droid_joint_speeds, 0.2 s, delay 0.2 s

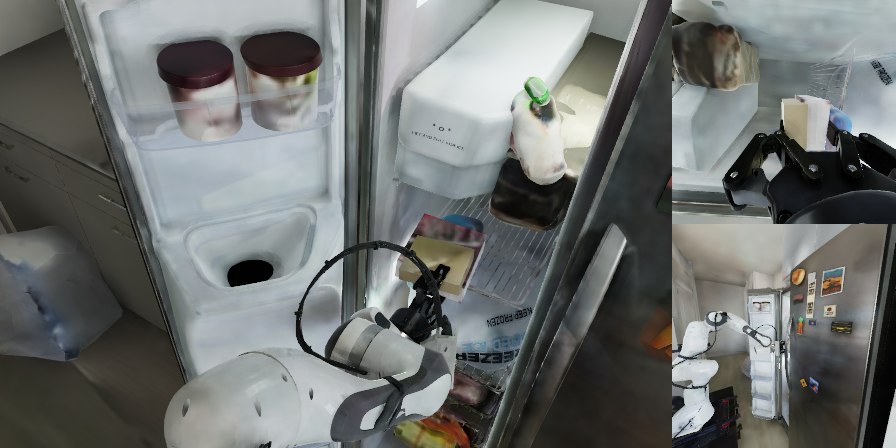R joints 71 24 -63 -119 -160 143 88, 743 103 107, 100 -5 1, 0 -9 -100, 61. Camera 41 -87 905, 63 38 -68, 51 -86 0

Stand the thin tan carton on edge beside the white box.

[0.10, 0.15, -0.22, 0.07, 0.09, 0.03, -0.59, 0.74]
